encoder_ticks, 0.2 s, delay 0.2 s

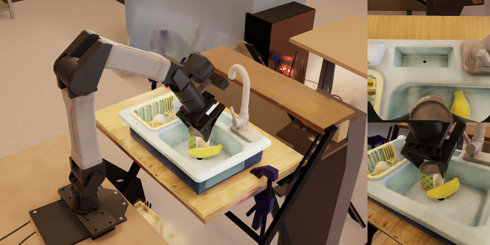R joints -1 91 62 -29 -1 -1, 362 -5 71, 54 1 -84, 1 -100 0, 59. Camera -317 -825 826, 50 66 -56, 80 -61 0
2035,3082,2753,1724,2035,2034,59

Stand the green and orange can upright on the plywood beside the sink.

2042,3092,2866,1619,2040,2041,18
